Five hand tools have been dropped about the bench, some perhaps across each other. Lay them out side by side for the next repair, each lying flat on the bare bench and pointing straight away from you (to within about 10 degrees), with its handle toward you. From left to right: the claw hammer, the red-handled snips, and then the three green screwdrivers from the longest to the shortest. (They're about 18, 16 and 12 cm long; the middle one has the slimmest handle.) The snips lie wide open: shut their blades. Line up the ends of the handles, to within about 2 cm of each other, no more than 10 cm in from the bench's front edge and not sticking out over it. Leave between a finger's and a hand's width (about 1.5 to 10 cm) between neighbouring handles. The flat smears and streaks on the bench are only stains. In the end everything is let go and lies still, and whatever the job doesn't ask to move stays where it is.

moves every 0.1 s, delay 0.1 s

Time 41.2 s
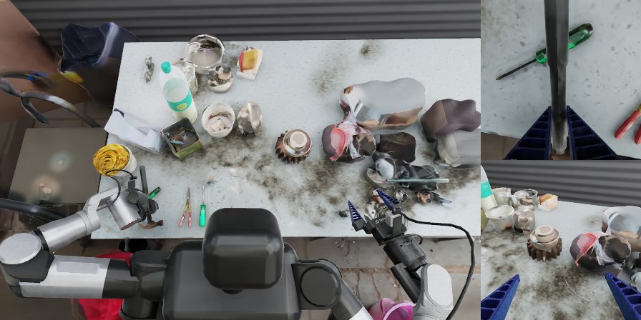C571 R593730302466527590593498536104e586683185 L402780298494598517595501531019e367673251

L542497510501454500490e505572540
L537497512501453500490e514567540
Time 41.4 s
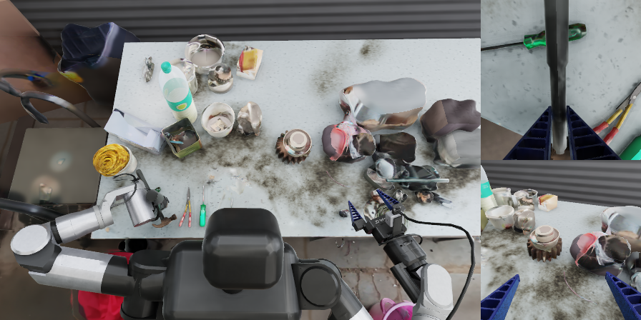C571 R593730302466527590593498536104e586683185 L411780299488598514580501560019e367686259

L528498512501453500490
L522499512501456500490
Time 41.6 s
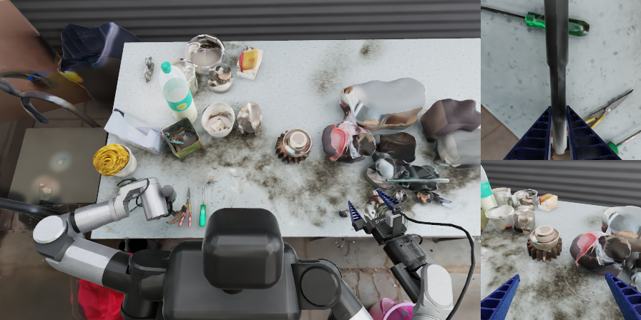C571 R593730302466527590593498536104e586683185 L418779301484598510553500585019e370699267

L517501512500456500490
L515501511500456500490
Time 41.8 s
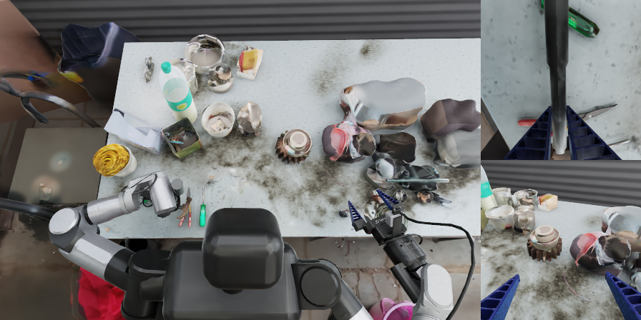C571 R593730302466527590593498536104e586683185 L423779303482598505522500598019e375706273

L511501512500455500490e516507520
L509502513499455500490e513501517
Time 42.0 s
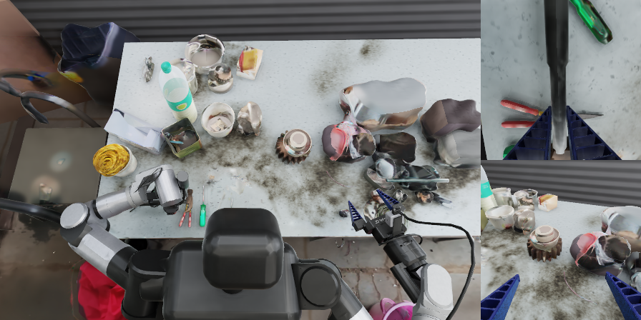C571 R593730302466527590593498536104e586683185 L426779305481598498488499599019e379710277

L505503516499455501490
L503504516500455501490
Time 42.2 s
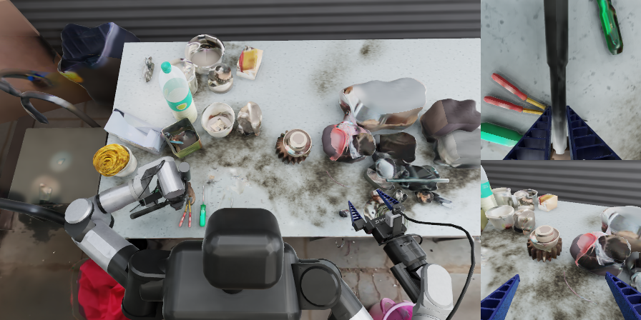C571 R593730302466527590593498536104e586683185 L427780308483598492455500589019e381710280

L498505518500455500490
L494506520499455500490e502496504
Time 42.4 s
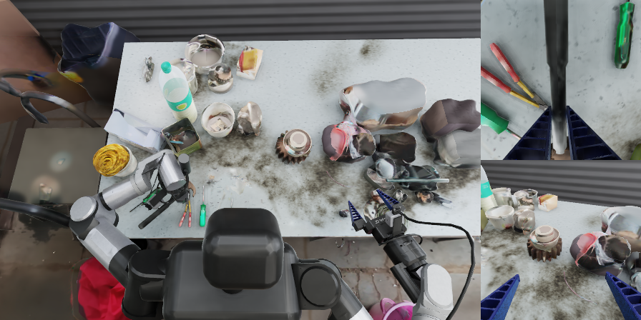C571 R593730302466527590593498536104e586683185 L428780312486598487427499569019e383711282

L486512527499456500490e501494504
L478516533500457500490
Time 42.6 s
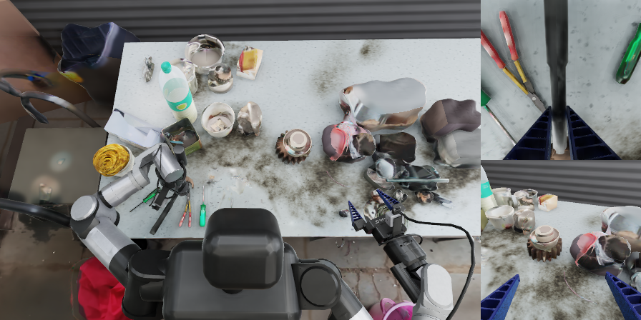C571 R593730302466527590593498536104e586683185 L427782317492598483409500541019e384711283

L479519525499471500490
L483520518499487500490
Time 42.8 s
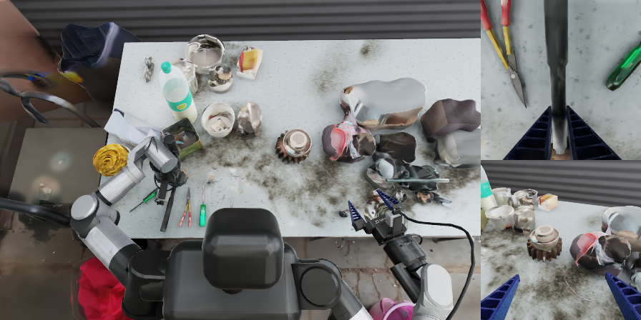C571 R593730302466527590593498536104e586683185 L422786324497598482401500514019e384711283

L490517509500495500490
L495513502e501497502
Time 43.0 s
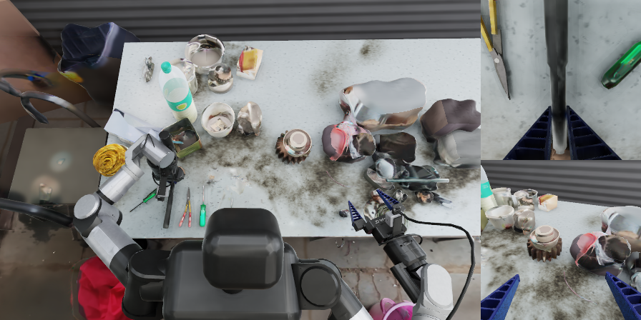C571 R593730302466527590593498536104e586683185 L420789327499598482400500507019e385712284

L500508499499500500514e500495503
L498504499499500501514
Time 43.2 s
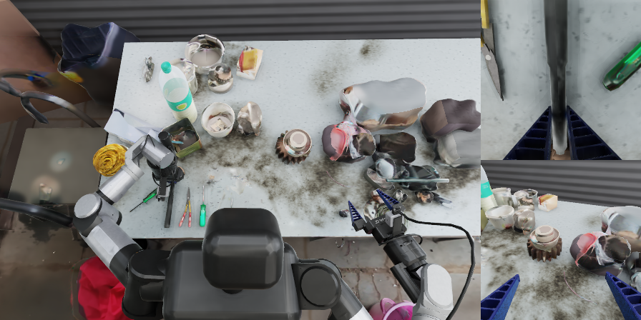C571 R593730302466527590593498536104e586683185 L419791328499598482400500506020e385712284

L499503499499500501511
L500503498
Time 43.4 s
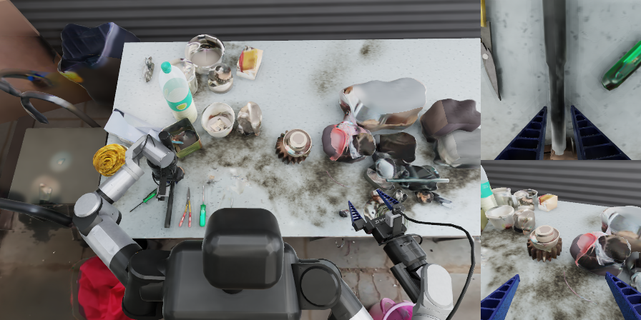C571 R593730302466527590593498536104e586683185 L419792328499598481400500506031e385711284

L500502498
L499502498
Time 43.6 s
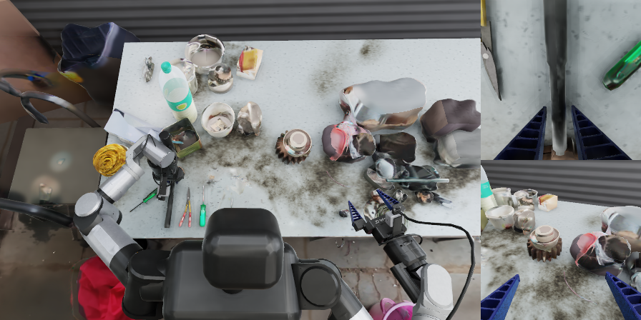C571 R593730302466527590593498536104e586683185 L419792328498598481400499506031e385712284

L499502498
L499502498
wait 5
L500492500
L500485500
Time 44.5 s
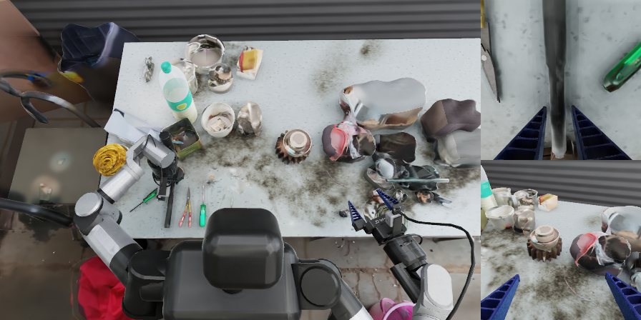C571 R593730302466527590593498536104e586683185 L419792327498598481400499506031e385711284

L498474500504512499500
L495467499507525498500
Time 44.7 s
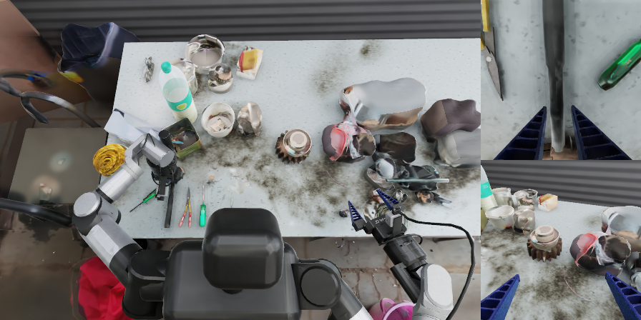C571 R593730302466527590593498536104e586683185 L418788327497598481400499510031e384710284

L483481491509534497506
L472499483509540496506
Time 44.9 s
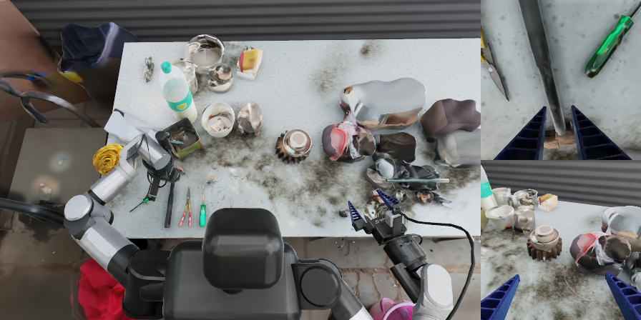C571 R593730302466527590593498536104e586683185 L415782326496599491408500538034e378704278

L463510475507534496500
L461512475505526495500
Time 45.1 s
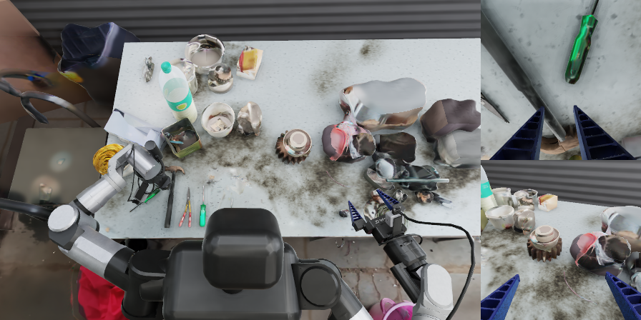C571 R593730302466527590593498536104e586683185 L409783323497600496418500558037e373700272

L470510480502516497500
L481506488501507499500
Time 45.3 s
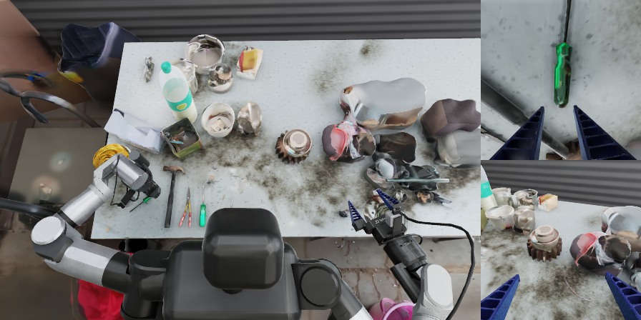C571 R593730302466527590593498536104e586683185 L401786318499600499430500571037e368695264

L494502496501503499500
hold
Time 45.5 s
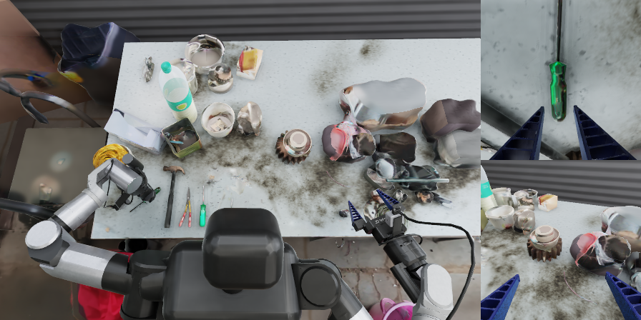C571 R593730302466527590593498536104e586683185 L398787316499600499433500574037e367693261

L502499501
L502499501
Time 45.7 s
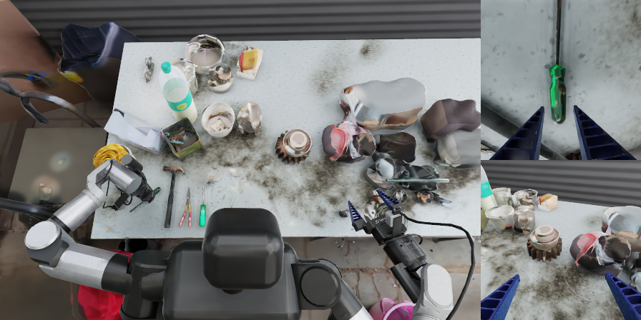C571 R593730302466527590593498536104e586683185 L398787316500600499433500574037e367693261

hold
hold
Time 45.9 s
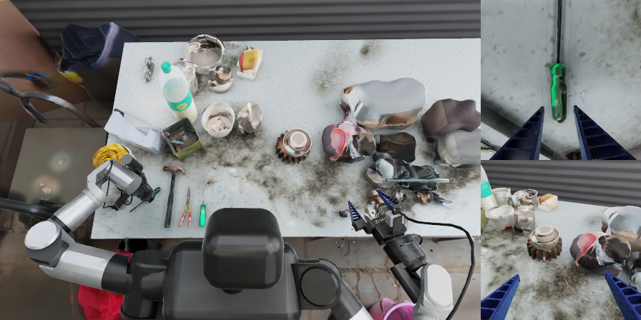C571 R593730302466527590593498536104e586683185 L398787316500600500433500574037e367693261

hold
L500504499501502500500
L499508498501503500500
L498511498
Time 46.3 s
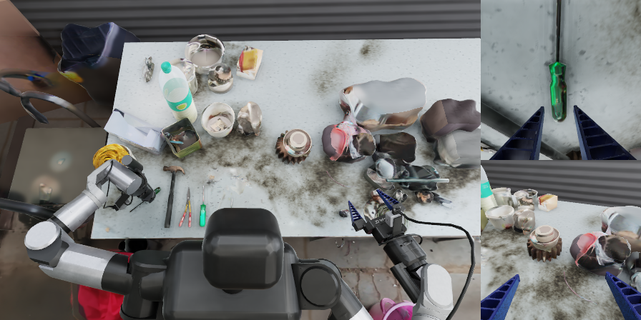C571 R593730302466527590593498536104e586683185 L398788316500600501434500575037e367693260

L499512499
L499510499
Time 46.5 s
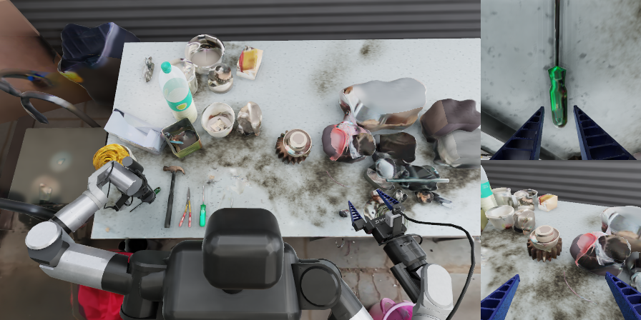C571 R593730302466527590593498536104e586683185 L398790316500600501435499576037e367694260

L499507499
L499504499499501500463
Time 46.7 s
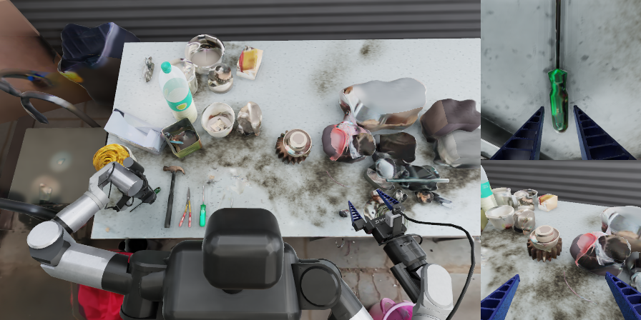C571 R593730302466527590593498536104e586683185 L398791316500600501435500576037e367695261

L500502499499501500463
L499501499500500500478
